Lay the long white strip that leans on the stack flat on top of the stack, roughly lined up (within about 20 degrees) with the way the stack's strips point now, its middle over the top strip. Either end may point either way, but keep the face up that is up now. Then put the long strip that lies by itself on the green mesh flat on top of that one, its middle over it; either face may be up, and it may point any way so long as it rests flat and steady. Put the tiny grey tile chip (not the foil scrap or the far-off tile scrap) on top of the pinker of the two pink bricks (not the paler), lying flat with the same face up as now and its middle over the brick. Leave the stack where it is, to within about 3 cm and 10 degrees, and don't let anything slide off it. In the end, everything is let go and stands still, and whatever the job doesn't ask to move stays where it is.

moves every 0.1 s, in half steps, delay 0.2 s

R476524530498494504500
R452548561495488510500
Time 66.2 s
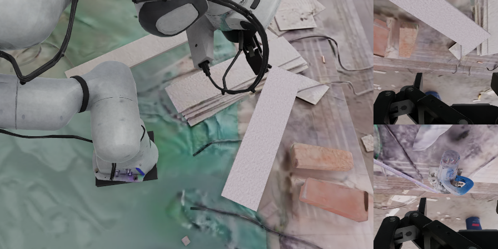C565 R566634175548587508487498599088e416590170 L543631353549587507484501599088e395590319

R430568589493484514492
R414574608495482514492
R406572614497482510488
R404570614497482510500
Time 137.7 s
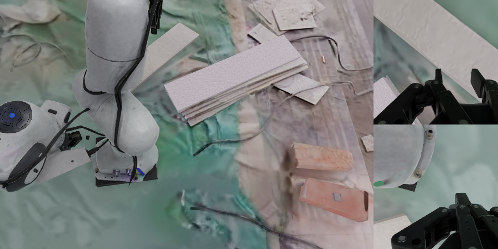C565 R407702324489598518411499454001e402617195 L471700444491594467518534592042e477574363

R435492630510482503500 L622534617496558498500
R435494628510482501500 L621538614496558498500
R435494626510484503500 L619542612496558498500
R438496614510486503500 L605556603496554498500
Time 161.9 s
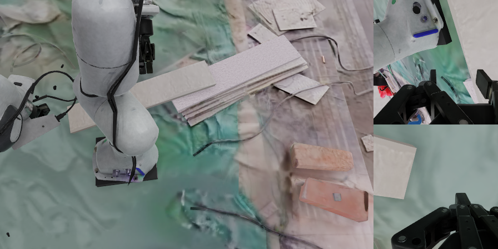C565 R375709348485597520419499441000e409627220 L464694387510559420524577559056e469569358

R498506504 L436528556485454519505
R498506504 L444542558487462517505
R500504506 L464566560493476516505
R500502506 L482586559497486512500
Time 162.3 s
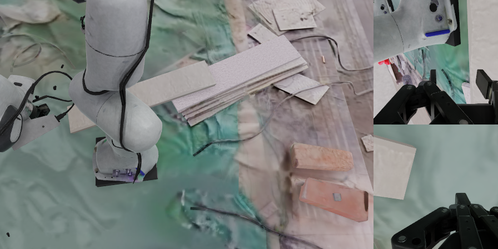C565 R375709348485597520419499441000e409627220 L453694386528550418506584554058e470574367

R498500506 L492576558499494510500
R498498506 L496562558503500508500
R498498506 L496546560505502508500
R498498506 L496534560510500507500
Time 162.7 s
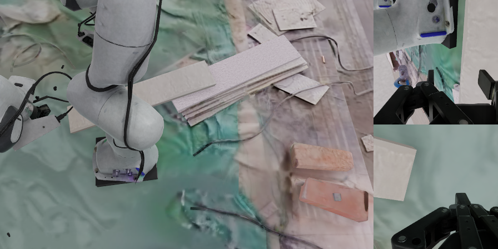C565 R375710348485597520419500441000e409627220 L450700386534546418499587549061e472580375

R500498506 L496530560510500505500
R500500506 L498528558510498505500
R502500506 L496526552508500505500
R502500506 L495520538506500504500
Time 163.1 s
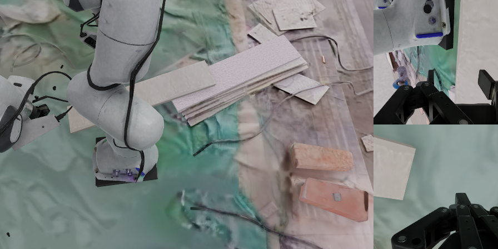C565 R374710348485597520419500441000e409627220 L450702388533547418498587549061e474582378

L494512524
L497506512
hold
L502496500
